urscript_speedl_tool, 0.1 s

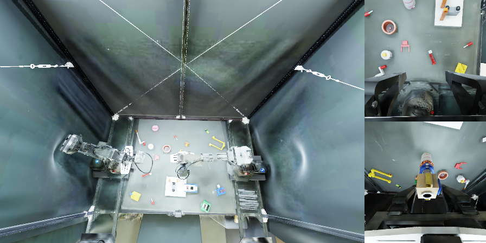R 29 1042 236, -2 97 25, -100 0 -8, 58. L -257 951 171, 28 96 -1, -2 -1 -100, 63. Camera 1252, 3 90 43, 100 -3 0

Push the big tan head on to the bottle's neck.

speedl(in_tool([0.008, 0.001, 0.027, 0.00, 0.00, 0.00]), a=5) # right
rq_move(71) # right
speedl(in_tool([0.000, 0.000, 0.000, -0.05, 0.00, -0.01]), a=5) # left
rq_move(0) # left
